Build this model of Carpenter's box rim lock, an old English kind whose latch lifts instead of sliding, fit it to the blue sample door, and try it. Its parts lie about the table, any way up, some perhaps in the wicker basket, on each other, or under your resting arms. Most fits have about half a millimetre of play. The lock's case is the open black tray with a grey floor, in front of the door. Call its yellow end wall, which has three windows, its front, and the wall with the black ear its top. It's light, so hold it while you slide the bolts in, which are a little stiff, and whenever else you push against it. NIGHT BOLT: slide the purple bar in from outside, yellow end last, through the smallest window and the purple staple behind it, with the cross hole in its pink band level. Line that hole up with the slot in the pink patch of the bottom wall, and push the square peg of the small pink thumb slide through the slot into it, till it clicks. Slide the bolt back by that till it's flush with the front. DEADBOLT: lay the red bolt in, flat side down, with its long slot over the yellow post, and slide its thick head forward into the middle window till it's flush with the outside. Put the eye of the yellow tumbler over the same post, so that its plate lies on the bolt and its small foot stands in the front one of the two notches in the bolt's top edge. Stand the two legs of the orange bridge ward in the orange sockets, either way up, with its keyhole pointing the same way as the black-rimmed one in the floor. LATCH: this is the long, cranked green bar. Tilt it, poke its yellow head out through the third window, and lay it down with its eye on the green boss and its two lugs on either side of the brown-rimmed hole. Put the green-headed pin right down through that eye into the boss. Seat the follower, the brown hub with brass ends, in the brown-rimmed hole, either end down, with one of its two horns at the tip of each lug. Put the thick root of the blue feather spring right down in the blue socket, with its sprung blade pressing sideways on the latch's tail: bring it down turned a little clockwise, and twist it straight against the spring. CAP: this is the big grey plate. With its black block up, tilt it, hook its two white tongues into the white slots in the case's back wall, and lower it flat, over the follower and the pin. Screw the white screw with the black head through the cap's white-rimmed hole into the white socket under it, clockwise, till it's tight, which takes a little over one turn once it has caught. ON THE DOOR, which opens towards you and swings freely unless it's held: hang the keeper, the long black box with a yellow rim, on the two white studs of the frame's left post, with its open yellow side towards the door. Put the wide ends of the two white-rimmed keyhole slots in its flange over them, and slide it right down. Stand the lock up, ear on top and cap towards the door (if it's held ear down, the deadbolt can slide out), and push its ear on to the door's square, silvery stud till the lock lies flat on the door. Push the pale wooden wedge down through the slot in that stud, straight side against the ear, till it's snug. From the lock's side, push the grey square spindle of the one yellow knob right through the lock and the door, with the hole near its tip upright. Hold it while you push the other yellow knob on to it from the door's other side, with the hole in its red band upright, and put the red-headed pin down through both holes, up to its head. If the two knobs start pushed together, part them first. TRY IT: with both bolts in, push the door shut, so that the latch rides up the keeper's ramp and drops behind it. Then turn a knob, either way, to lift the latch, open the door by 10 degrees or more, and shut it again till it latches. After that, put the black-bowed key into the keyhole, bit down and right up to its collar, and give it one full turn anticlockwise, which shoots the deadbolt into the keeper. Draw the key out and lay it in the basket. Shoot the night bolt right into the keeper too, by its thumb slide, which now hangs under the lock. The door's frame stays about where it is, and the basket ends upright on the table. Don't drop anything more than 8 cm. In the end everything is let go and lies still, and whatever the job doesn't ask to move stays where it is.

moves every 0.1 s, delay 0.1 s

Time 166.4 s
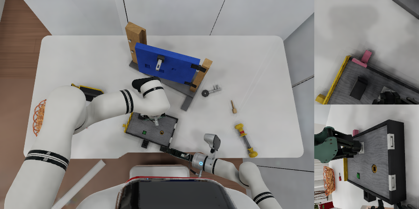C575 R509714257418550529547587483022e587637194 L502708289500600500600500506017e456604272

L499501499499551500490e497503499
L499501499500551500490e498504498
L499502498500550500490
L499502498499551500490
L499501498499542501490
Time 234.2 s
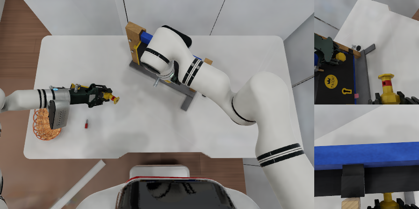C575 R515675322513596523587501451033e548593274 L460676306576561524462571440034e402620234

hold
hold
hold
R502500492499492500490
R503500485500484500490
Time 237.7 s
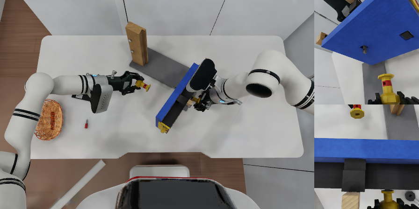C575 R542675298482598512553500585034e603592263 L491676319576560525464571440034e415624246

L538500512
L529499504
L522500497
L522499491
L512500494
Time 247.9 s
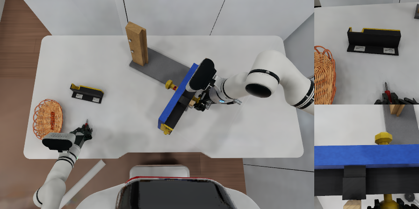C575 R542675299482598512552499585034e603592263 L427718283504572570600499496009e435633180

L500499501501501501492
hold
hold
hold
hold
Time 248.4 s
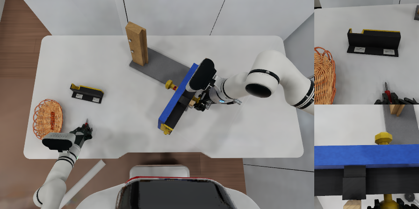C575 R542675299482598512552499585034e603592263 L427717284504571570600500495009e434633179

hold
hold
hold
L501487500
L502474501499500499492
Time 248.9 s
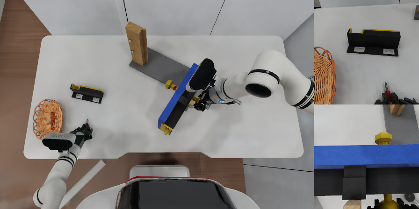C575 R542675299482598512552499585034e603592263 L427716284504571570600499495009e434633180

L509474504496497495492
L517480504493495492492e508505506
L530478509490492487492e503510517
L535474513488492484492
L541471516487491482492
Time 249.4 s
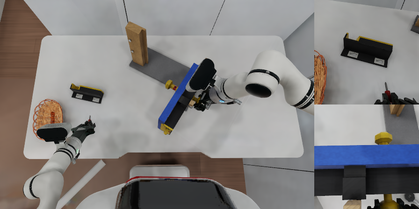C575 R542675299482598512552499585034e603592263 L436704286509579561598483508009e438636184

L544470516487490481492
L546469517487490481492e475510554
L545470517487491481492e469503557
L540469517488493483492
L542469516487491482492
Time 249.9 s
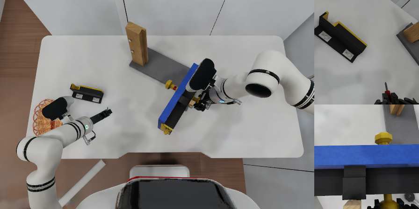C575 R542675299482598512552499585034e603592263 L457689293527586542581456538009e433642211

L546470516486491482492e491491555
L547472516485491482492e490486551
L541474516484492485492
L542475515482491486492
L544476514481491487492
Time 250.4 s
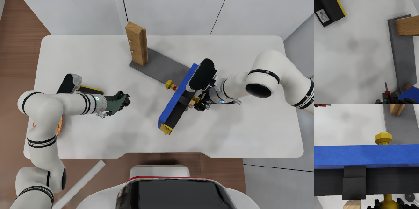C575 R542675299482598512552499585034e603592263 L479676300547585523554451569009e433636238

L545477514481491487492e506476541
L545477514481491487492e505474537
L540477516481491488492
L542477515481491488492
L544477515481490487492
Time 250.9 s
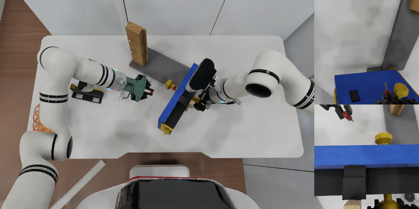C575 R542675299482598512552499585034e603592263 L501666306563577502528475592009e440625258

L540478514482491488492
L535480512484492489492
L525489509489495493492
L516498506494497496492
L509510504497498497492
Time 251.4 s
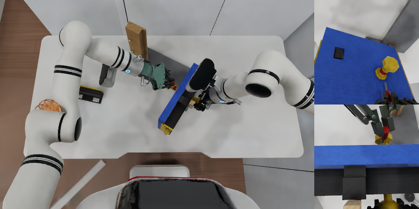C575 R542675299482598512552499585034e603592263 L518659311576565491512499599009e448614267

L505519501
L503513499
L501504499
hold
hold
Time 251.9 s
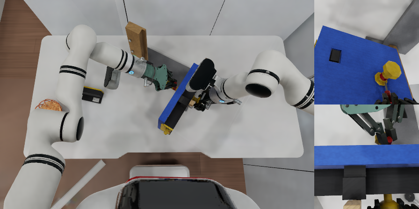C575 R542675299482598512552499585034e603592263 L520663312577563491511501599009e449614267

L501500500500499503492
L502500501500499506492
L502502500501500504492
L501504500
L500505499
L500505499
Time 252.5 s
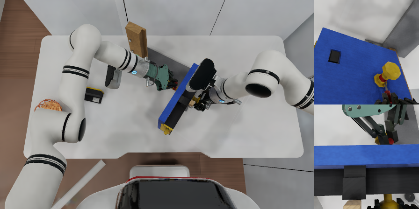C575 R542675299482598512552499585034e603592263 L520664312574567492510501600009e450614267

L500506499
L500506499
L500503500
hold
hold
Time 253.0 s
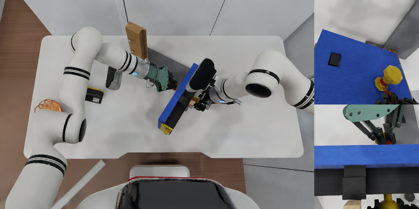C575 R542675299482598512552499585034e603592263 L521666312574567492509501600009e450615267

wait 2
L500500500500500502492
L501500500500500503492
L501502500
L501505500
L500507500
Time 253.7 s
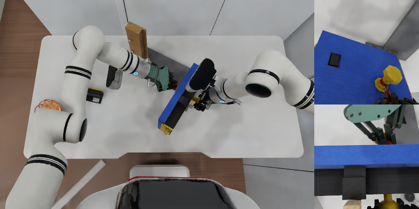C575 R542675299482598512552499585034e603592263 L521667312572569492510501600009e451614267

L500507500
L500505500
L500505500
L500506500
L500505500
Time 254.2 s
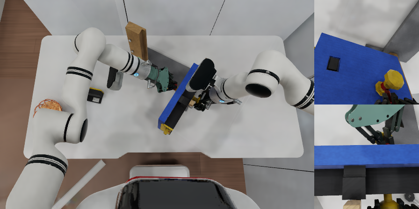C575 R542675299482598512552499585034e603592263 L521669312572569492510501599009e451615267

L500503500
hold
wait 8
L500501500500500500514
L500501500500500500510
L499501500500500501507
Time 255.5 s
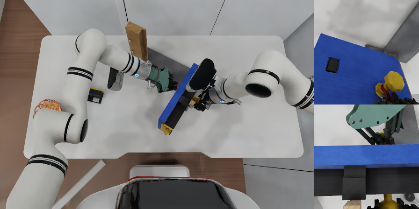C575 R542675299482598512552499585033e603592263 L521670312572569492510501600014e451615267

hold
hold
hold
L491490501
L481482501
L476486503501499501530
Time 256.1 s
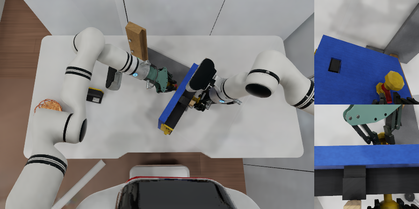C575 R542675299482598512552499585033e603592263 L519668312571569492510501599018e450615267

L476494502501499502530
L468505501502500506519
L460513502504500510500
L449519502505500513500
L442522502505501514500
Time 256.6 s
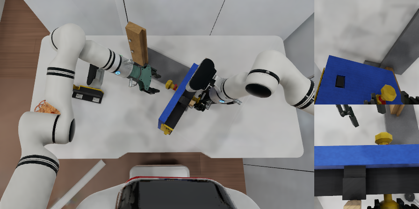C575 R542675298482598512552499585034e603592263 L502668313564577496511497599048e442616266

L438523502506500514500
L438523502506500514500
L438524501505500515500
L438522502506500515500
L439522502506500514500
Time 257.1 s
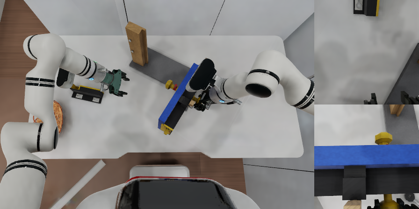C575 R542675298482598512552499585034e603592263 L472680315542591505515488598048e432619261

L438523501506499514500
L439522501506500514500
L440522501505500514500
L451517501504499512500
L462513501504499509500
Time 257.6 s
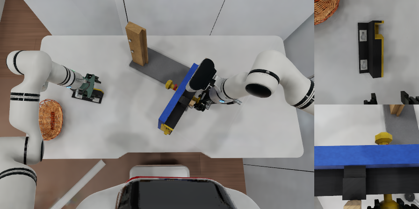C575 R542675298482598512552499585034e603592263 L442691317519597515520481596048e423622254

L481507501502500504500
L493503499
hold
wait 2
L489511505
L478522509
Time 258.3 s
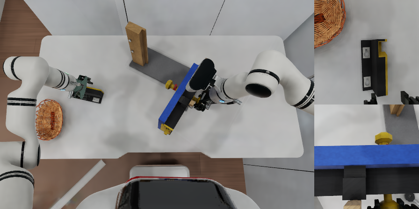C575 R542675298482598512552499585034e603592263 L434695318514597518521480596048e421623252

L477524510
L482521511
L491518509
L497516507
L502516506
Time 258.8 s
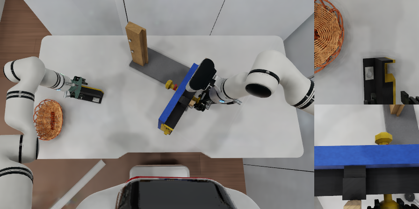C575 R542675298482598512552499585034e603592263 L425706322513598518521480596048e421620255

L504517505
L504509504501500500460
L503501502501500500460
L501500500500500500466
L500501499499500500471
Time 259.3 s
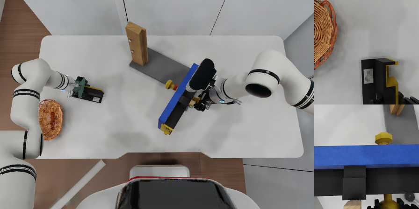C575 R542675298482598512552499585034e603592263 L426711324514597519521479595030e424619257

L500500500500500500471
L500500499500500500471
hold
hold
hold
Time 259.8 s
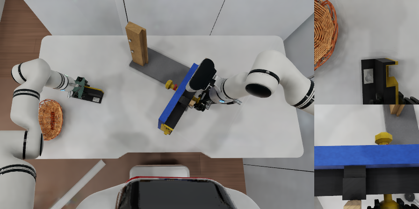C575 R542675298482598512552499585034e603592263 L426711324513597518521479596030e423620257

hold
L500485500
L500469500
L501470503506505503490
L503479502510509505490
L509489499514514506490
L512492502518517508490
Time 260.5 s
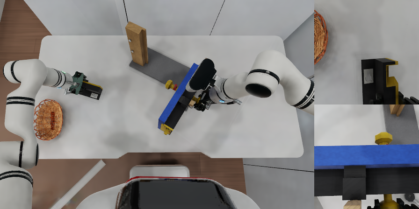C575 R542675298482598512552499585034e603592263 L428699325511595528532470590030e420624250

L514494501519517508490
L513493502519517508490
L512493503519517508490
L513492503519517508490
L513491503519516508490
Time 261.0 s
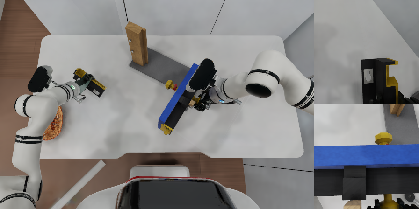C575 R542675298482598512552499585034e603592263 L436694327513582556565450558030e418634229

L513490504520516508490
L513489504520517508490
L513489504520517507490
L510489505520516507490
L508489504519515507490
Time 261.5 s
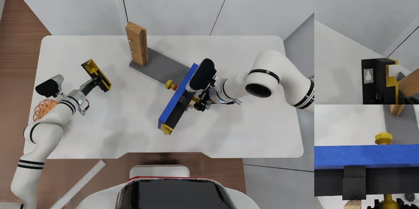C575 R542675298482598512552499585034e603592263 L445689330526559577585448511030e414634216

L509487506520515508490
L508484509520515508490e451441556
L507478516523514512490e482470546
L520470522527515514490
L546478516525512511490
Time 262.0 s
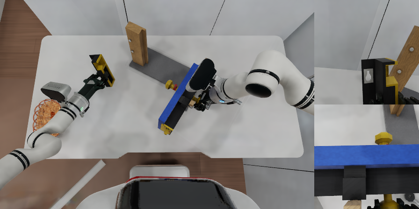C575 R542675298482598512552499585034e603592263 L453683333542534584589467469030e400619229

L555483515524508512490
L553483516521505508490
L545486514516503506490
L532490518510502504490
L523493521505501500490
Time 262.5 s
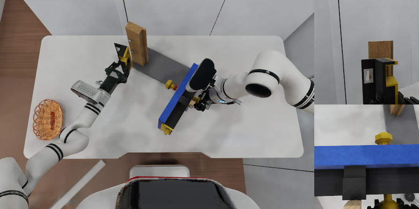C575 R542675298482598512552499585034e603592263 L475677340548511587588498452030e415630234

L511495514e513504508
L507496504
hold
hold
hold
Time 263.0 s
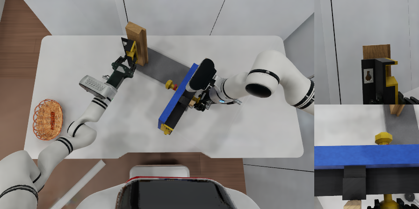C575 R542675298482598512552499585034e603592263 L480676344548508587588500452030e421632238

hold
L500499501499504500490
L501498502499507499490
L500497505501508501490
L503497504502508501490
L503496504501508501490
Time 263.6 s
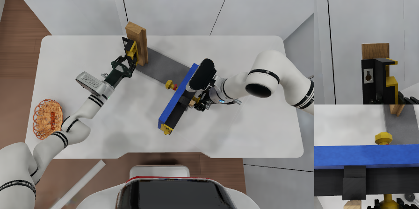C575 R542675298482598512552499585034e603592263 L480676345556509583583497444030e420629243

L504496504501509500490
L502496503501505501490
L504497501
L502498500
hold
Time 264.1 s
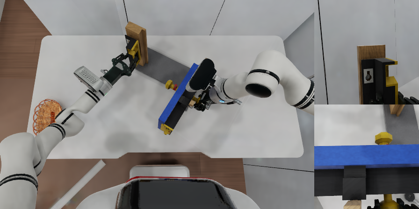C575 R542675298482598512552499585034e603592263 L481675346563509577578498437029e422627248

hold
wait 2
L500498501
L501499503
L501500504
L503499504
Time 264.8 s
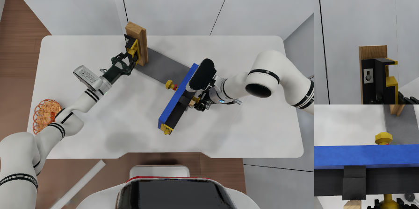C575 R542675299482598512552499585034e603592263 L480675346562509578578498438029e422627249

L505499504
L504499502
L503499501
L503499500
L503499500
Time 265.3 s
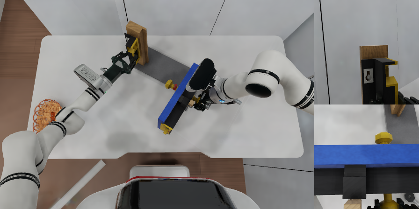C575 R542675299482598512552499585034e603592263 L481675348562509578578498438029e424627250

L503499500
L503499500
L503499500
L502499500
L502499500
L502499500
L502499500
L502500500
L502500500
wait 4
L502500498
L502500497
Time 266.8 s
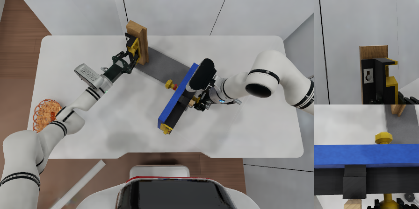C575 R542675299482598512552499585034e603592263 L482675348562509578578498437029e424627250

L500501497
L497501499
L494502501
L494502501
L495501501
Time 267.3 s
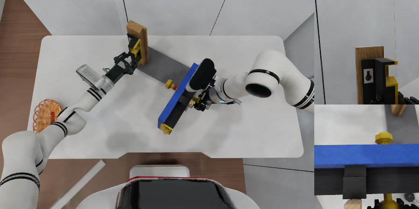C575 R542675299482598512552499585034e603592263 L483675347563509577577498437029e424627249

L496501501
L496501501
L497501501
hold
hold
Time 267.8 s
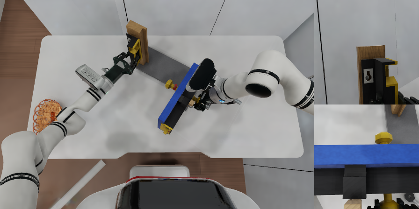C575 R542675299482598512552499585034e603592263 L482675347563509577578498437029e423627249

hold
L498500501
L496501501
hold
L503500499
L504500499
L503500499
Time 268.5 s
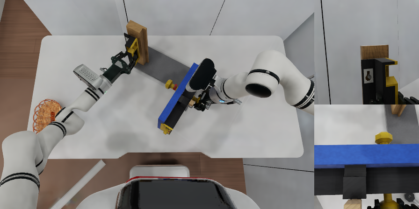C575 R542675299482598512552499585033e603592263 L480675347562509578578498438029e424627249

L503500499
L503500499
L502500500
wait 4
L501500500
L502500500
L503499500500501500490
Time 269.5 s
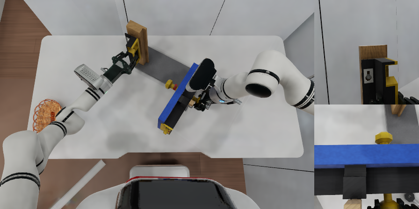C575 R542675299482598512552499585033e603592263 L481675347563509577578498437029e424627250

L503499500
hold
hold
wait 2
L500500501
hold
